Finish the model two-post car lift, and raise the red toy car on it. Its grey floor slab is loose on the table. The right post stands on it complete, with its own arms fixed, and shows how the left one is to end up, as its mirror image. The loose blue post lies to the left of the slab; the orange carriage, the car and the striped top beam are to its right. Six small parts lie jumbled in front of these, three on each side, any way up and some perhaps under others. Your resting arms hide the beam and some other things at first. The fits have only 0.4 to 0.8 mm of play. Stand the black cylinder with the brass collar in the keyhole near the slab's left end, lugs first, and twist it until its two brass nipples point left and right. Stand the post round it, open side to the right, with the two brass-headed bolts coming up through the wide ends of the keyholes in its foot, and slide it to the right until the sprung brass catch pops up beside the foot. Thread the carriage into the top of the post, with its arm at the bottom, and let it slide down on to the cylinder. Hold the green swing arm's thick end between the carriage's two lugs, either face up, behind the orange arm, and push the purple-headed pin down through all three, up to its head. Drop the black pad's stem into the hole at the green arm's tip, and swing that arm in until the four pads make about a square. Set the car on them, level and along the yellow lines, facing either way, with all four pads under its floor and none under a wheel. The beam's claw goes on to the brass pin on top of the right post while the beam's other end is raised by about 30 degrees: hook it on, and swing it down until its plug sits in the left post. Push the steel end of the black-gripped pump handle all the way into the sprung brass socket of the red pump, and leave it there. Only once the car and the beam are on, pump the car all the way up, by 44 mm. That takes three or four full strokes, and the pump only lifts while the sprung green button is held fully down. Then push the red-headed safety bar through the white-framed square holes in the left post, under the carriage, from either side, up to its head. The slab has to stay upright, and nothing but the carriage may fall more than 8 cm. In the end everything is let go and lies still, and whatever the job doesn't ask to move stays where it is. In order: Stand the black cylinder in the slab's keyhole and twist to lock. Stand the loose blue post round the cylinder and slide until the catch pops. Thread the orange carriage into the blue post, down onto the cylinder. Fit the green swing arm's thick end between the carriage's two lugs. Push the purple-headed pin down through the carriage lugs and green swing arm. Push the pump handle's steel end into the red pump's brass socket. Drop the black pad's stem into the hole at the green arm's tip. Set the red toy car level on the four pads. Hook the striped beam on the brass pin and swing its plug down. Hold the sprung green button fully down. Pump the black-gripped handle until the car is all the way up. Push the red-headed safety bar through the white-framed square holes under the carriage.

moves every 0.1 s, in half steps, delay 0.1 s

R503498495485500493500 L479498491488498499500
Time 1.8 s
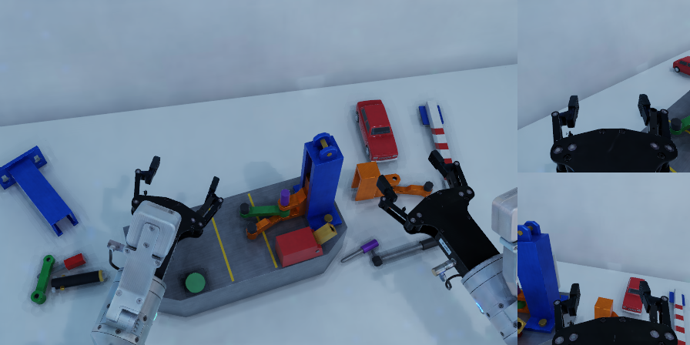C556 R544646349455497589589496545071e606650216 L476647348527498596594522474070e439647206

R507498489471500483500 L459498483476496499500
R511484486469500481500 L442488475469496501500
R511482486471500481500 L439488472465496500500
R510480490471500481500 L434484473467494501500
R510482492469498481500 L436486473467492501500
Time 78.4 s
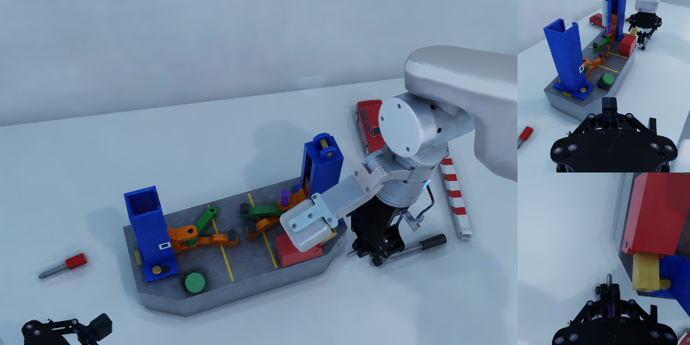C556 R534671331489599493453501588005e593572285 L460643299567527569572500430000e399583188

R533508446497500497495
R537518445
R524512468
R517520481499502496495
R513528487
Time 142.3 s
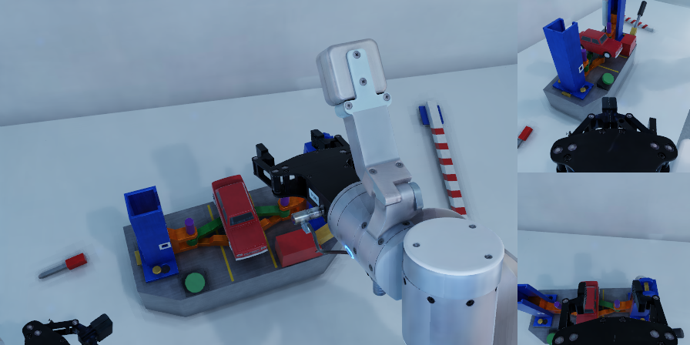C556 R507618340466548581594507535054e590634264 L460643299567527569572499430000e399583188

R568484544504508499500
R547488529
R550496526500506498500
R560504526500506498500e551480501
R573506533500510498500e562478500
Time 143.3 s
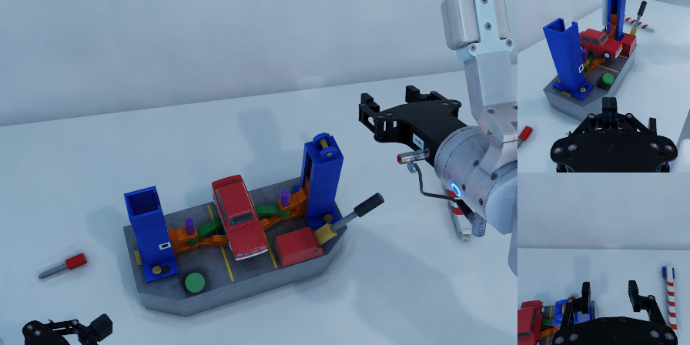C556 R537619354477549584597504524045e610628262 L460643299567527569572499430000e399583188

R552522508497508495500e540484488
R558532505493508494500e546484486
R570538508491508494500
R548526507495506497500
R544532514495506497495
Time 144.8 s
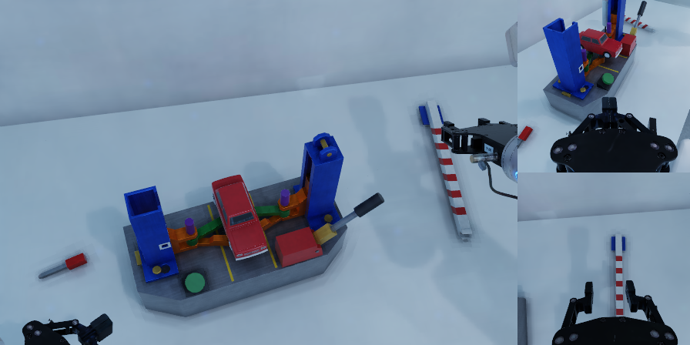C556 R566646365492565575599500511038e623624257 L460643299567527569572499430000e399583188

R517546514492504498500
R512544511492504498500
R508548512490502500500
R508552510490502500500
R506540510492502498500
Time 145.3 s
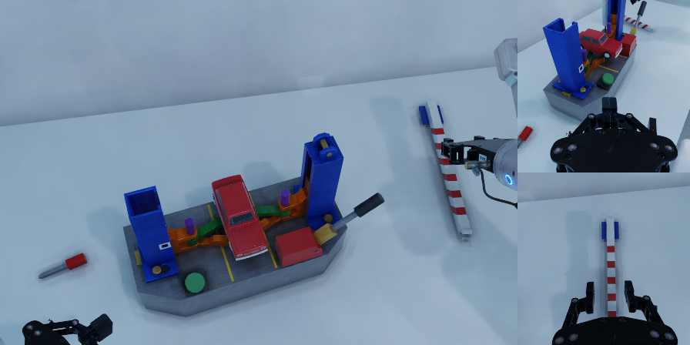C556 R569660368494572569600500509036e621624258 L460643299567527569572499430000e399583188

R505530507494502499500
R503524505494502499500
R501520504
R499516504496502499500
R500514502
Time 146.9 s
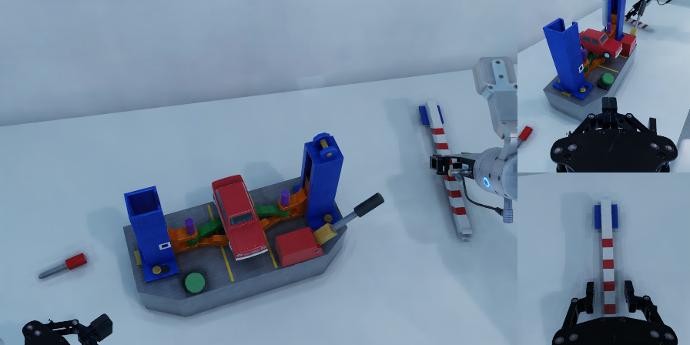C556 R570675373497577563600499506036e616624263 L460643299567527569572499430000e399583188

R499526514
R500518510
R501508506502500500464
R499502504502500500464
R500500500500500500476
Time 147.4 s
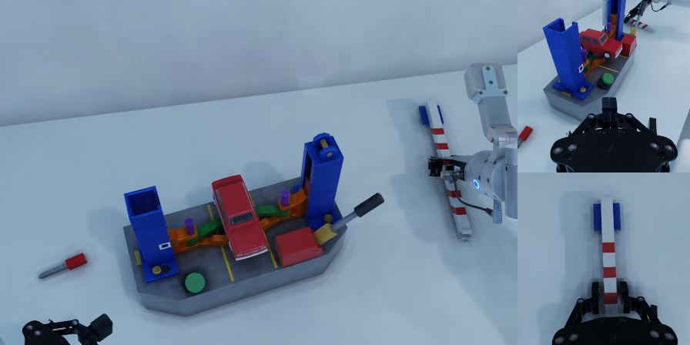C556 R570680375497577564600499506019e613624264 L460643299567527569572499430000e399583188

R500502500500500500487
R500502500500500500487
R500502500500500500487
R500486498
R501472496
R502456498
R504448501
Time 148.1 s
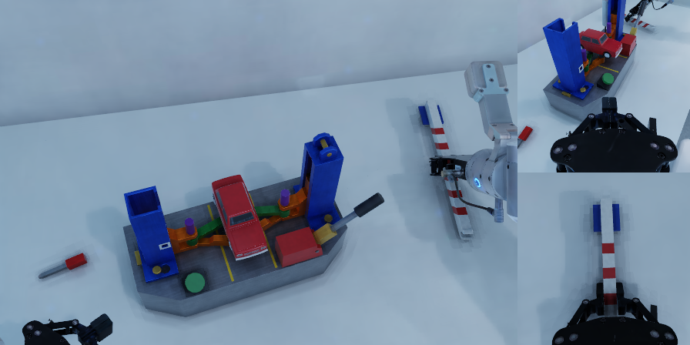C556 R570678374497578563600499506014e614624264 L460643299567527569572499430000e399583188

R502446500
R502448500
R502466502
R503482505
R502492502
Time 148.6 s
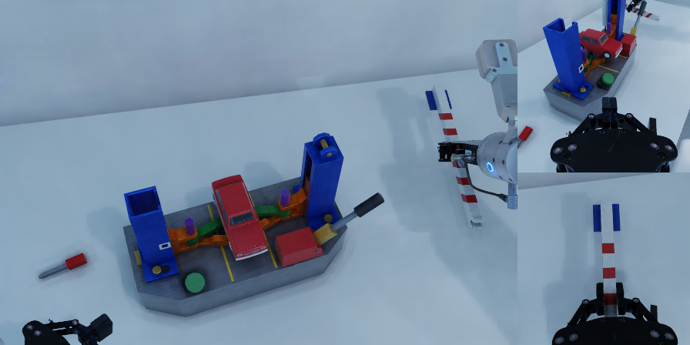C556 R570669374497577563600499506014e615623264 L460643299567527569572499430000e399583188

R502494502
R502494502
R502494502
R502494502
R502496502
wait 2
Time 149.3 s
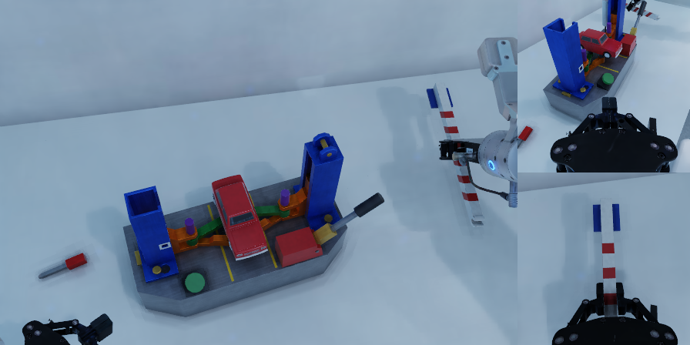C556 R570668374497577564600499506014e616622265 L460643299567527569572499430000e399583188

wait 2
R497480497496490501490
R493460496494480501490
R484434496494472501490
R472426490492466500490
R460424487493466503490e521432527
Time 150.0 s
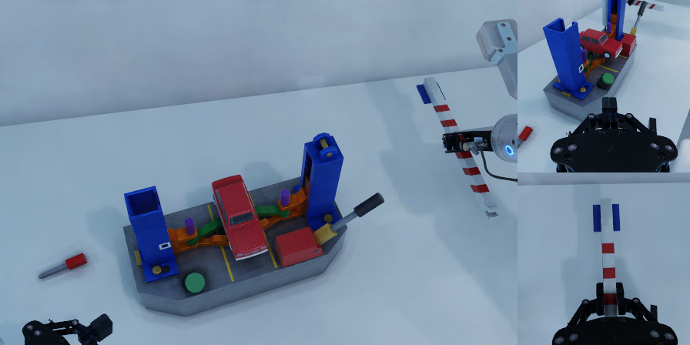C556 R566658372483581556597502526014e618615267 L460643299567527569572499430000e399583188

R456428486495466503490e521426527
R456434484496464501490
R454436484496464501490
R449440480497464503490
R447442480499466504490e502426519
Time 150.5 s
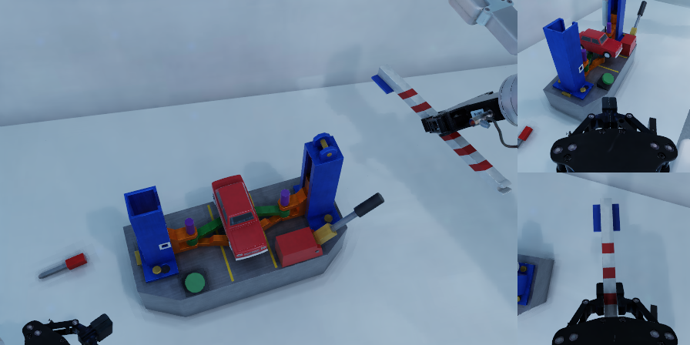C556 R552642366463582543583509556014e620600273 L460643299567527569572499430000e399583188

R446446478499466504490e500422518
R447446480501466504490
R443448481503466507490
R435452477500464508490
R438458476502466509490
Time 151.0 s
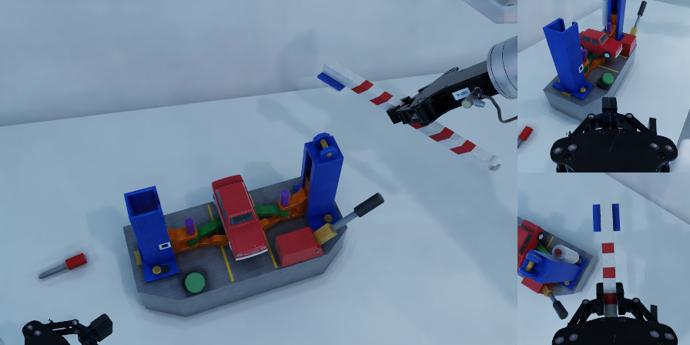C556 R538631359447580529563514577014e619587276 L460643299567527569572499430000e399583188

R441460479504470509490
R460476485503480505490e483466511
R458478484503478505490e479468510
R449472480502472509490
R456478484503480507490
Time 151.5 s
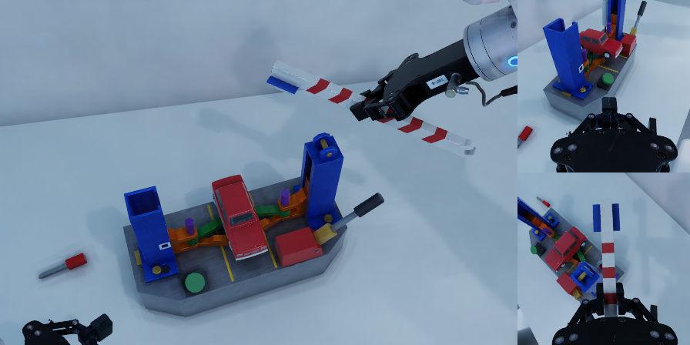C556 R523621353433573514538517591014e614579280 L460643299567527569572499430000e399583188

R456480484505480507490
R448476478506474512490
R455482482504480509490
R455486482502480509490
R446480478504474511490
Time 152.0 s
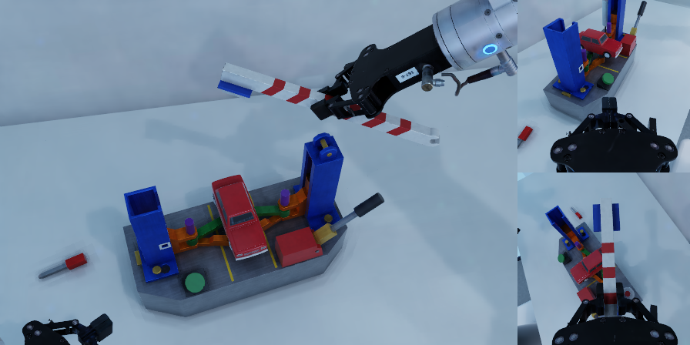C556 R512615348425567503519517597014e607577282 L460643299567527569572499430000e399583188

R455486482504480509490
R453486481506482510490
R444484477507476514490
R451488479504480511490
R451494479503482513490
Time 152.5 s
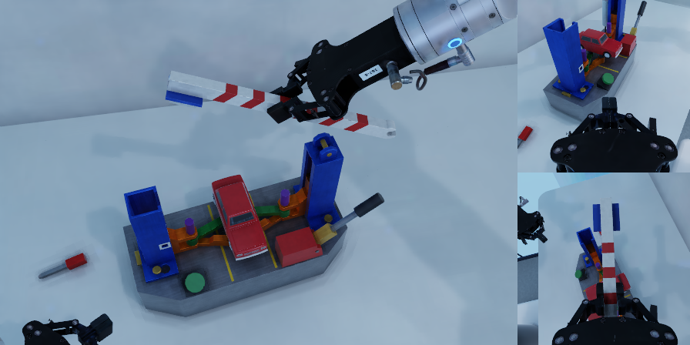C556 R500610342419558491498513599014e600578285 L460643299567527569572499430000e399583188

R444492477506478518490
R451498479503482513490
R459506483504486511490
R461508483505484513490
R462512479504484511490
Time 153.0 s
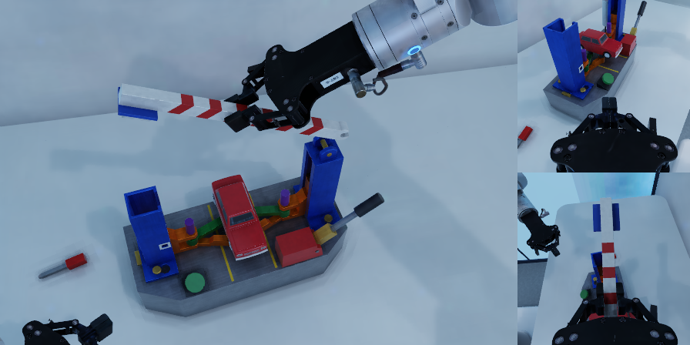C556 R489609338415548480481506598014e592581286 L460643299567527569572499430000e399583188

R471512485502490509490
R483516492503492507490
R495522497503492507490
R498524500501494506490
R498522500501494504490
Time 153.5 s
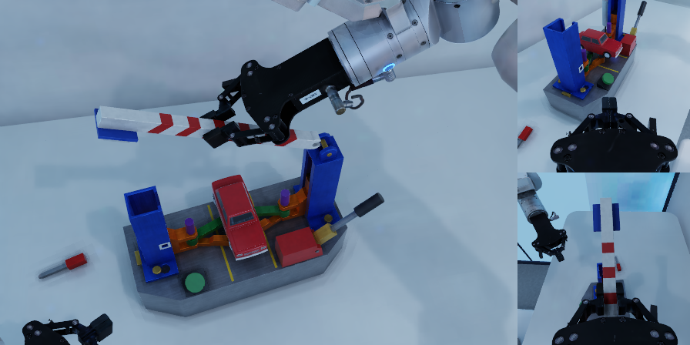C556 R485612336413543475473502596014e587584287 L460643299567527569572499430000e399583188

R497520497501494504490e485502501
R497518497501494504490
R500522500502494502490
R498514500
R496510499
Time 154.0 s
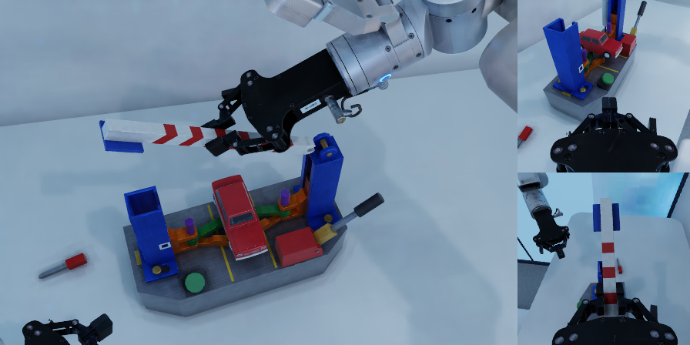C556 R485615336413540471469499595014e584586287 L460643299567527569572499430000e399583188

R498504498
R498504498
R498504498
hold
hold
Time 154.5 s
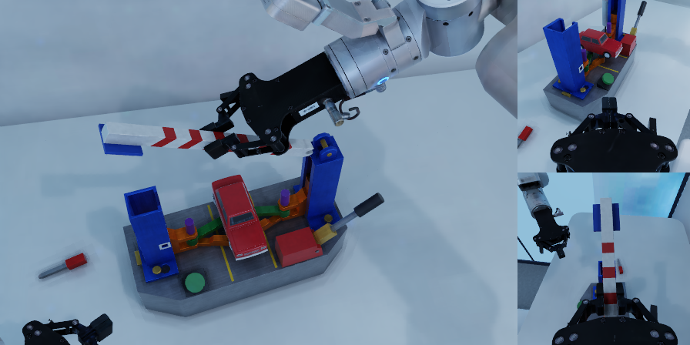C556 R485616336413540471468500595014e584586287 L460643299567527569572499430000e399583188

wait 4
R504502501
R508506502
R512504503
R515502505
R515500505
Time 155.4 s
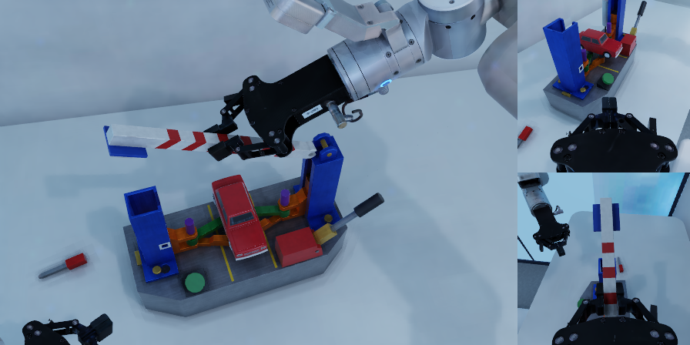C556 R487616336413540471468500595014e584587287 L460643299567527569572499430000e399583188

R515500507
R515500505
R515500505
R515500505
R515500505
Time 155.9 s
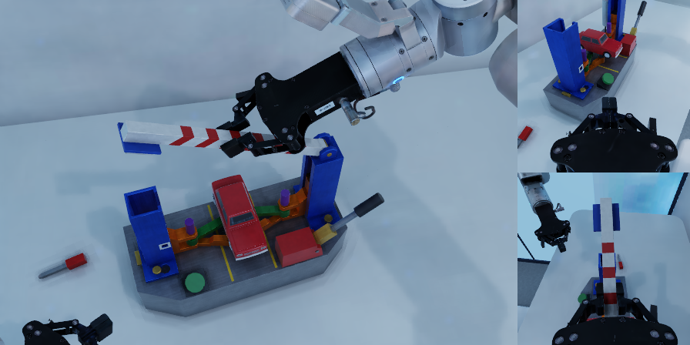C556 R489617337413540471468500595014e585586287 L460643299567527569572499430000e399583188

R511500505
R507500504e504490501
Re502490500
R503502503
hold
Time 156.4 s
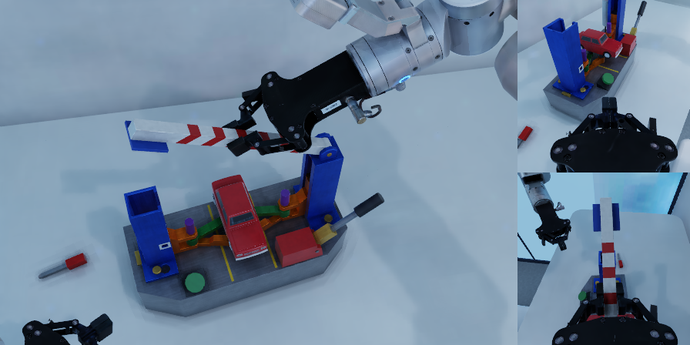C556 R491617337413539471468500595014e586585287 L460643299567527569572499430000e399583188

hold
hold
hold
R496512499503500486490
R489526495506500475490
R489534495509500469490
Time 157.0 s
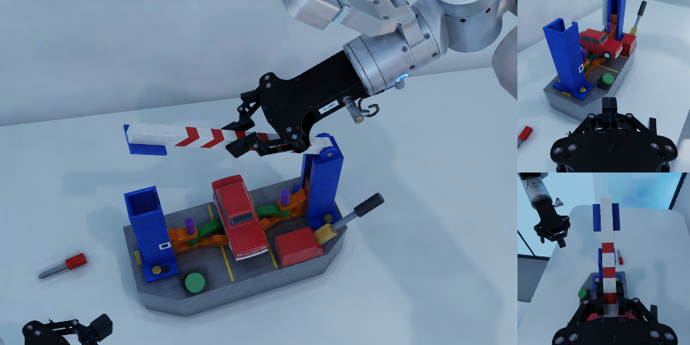C556 R490618337415545472469501595014e585584287 L460643299567527569572499430000e399583188

R489534495511500468490
R493534496511500470490
R495528497508498475490
R497522497506500481490
R498514500505500489490
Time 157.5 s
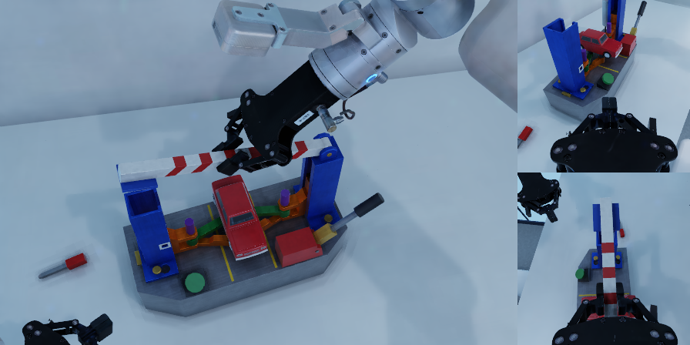C556 R488626336429566476469501595014e580579287 L460643299567527569572499430000e399583188

R500512498502500490490
R500514500503500486490
R500516500505500485490e480480498
R500516500505500487490
R500514498505500487490
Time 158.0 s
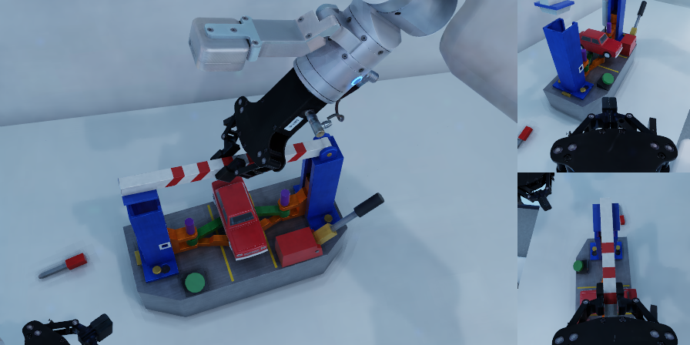C556 R488630336436574479469501595014e576576287 L460643299567527569572499430000e399583188

R500508500502500492490
hold
hold
hold
hold
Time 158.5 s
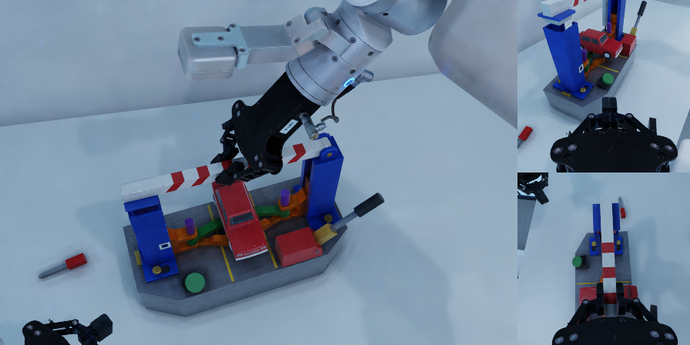C556 R487631336439577479469501595014e575574286 L460643299567527569572499430000e399583188

R500504498504500499490
R500506498507500497490
R502506498505500495490
R502506498504500493490
R500508498502500492490
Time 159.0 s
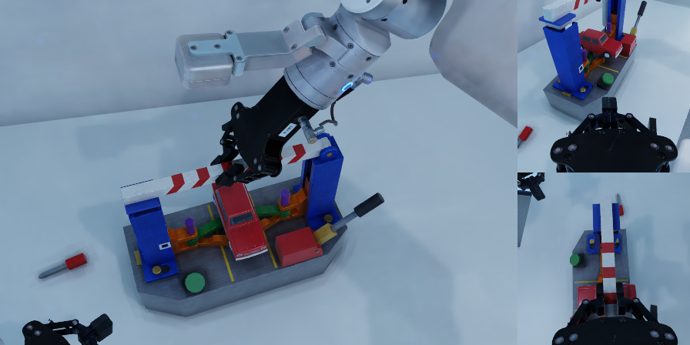C556 R487632336441578482469498595014e576573286 L460643299567527569572499430000e399583188

R500508500502500492490
R500504500
hold
hold
hold
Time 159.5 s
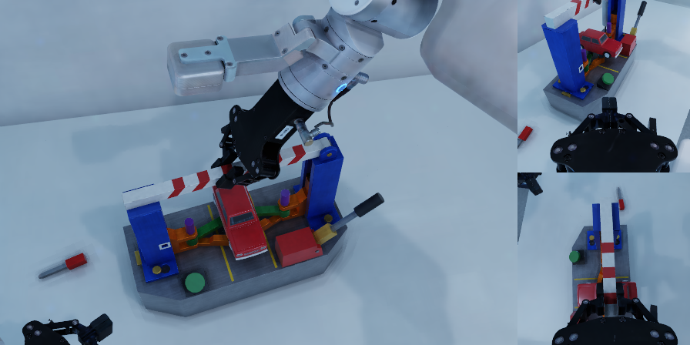C556 R488633336444581483469498595014e575573286 L460643299567527569572499430000e399583188

R500500500500500500514
R500500500500500500512
R500500500500500500511
hold
hold
hold
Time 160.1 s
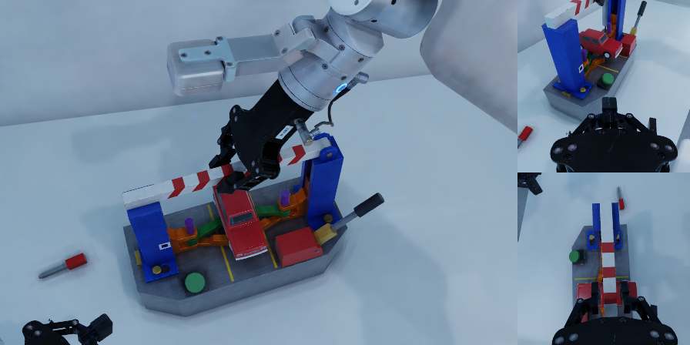C556 R488633336444581483469498595025e575572286 L460643299567527569572499430000e399583189

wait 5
R510480502 L510506508492494508500
R520462504 L523514517483488519500
R524442510502502498500 L527512533483488523500
R523432509 L525516545483488523500
R517424506505504497500 L523512544483492519500
R517422506507508495500 L524508538486494517500
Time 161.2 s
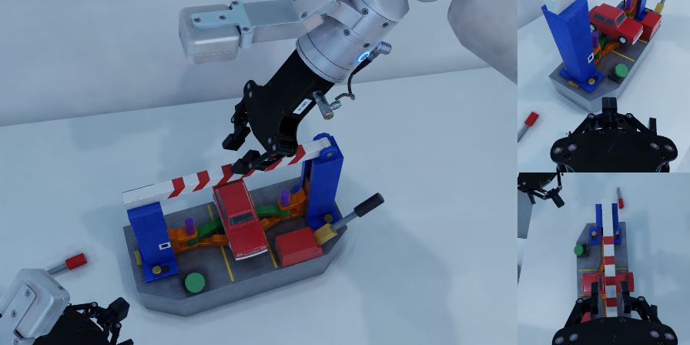C556 R492622337445582484470498595025e577567285 L463649306553548570579502439000e399582194

R516420502507508495500 L520508539488494516500
R512446503505506497500 L519504525494498509500
R520452500505506497492 L520502521492496510500
R536450496506508493492 L521506525487492513500
R546436496508508494494e538442476 L534502530488494516500
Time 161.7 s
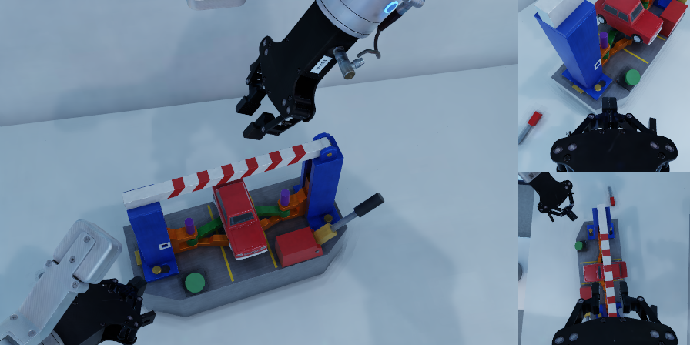C556 R498606337448585492477495597019e583557282 L467652314540563567583505445000e399580208

R529458498505504497500e521456480 L525500518493498511500e507500543
R541496499507506495494 L526500512492498510500e510502539
R557526492508508494495 L526506510487492513500
R571532487506510491500 L538502513486494515500
R558544490506510493495 L538500506488494516500
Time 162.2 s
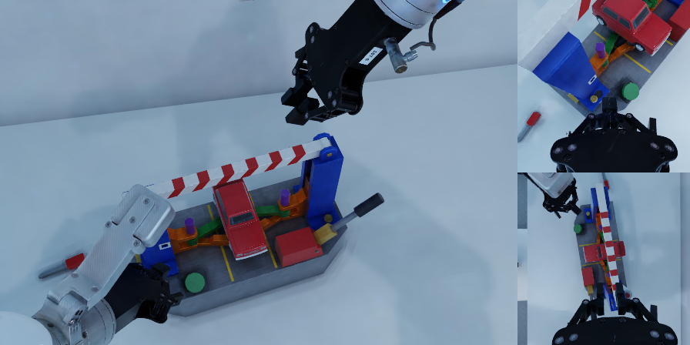C556 R510605336452588500483490598014e594550279 L473653317528574562586510450000e403578221

R545556492506508493495 L535500500488494516500
R543566491506508493500 L536502494486494515500
R528546492503506497500 L527498498492498508500
R524548493503506497500 L520500494492498508500
R523560497505506495500 L511506486489492514500
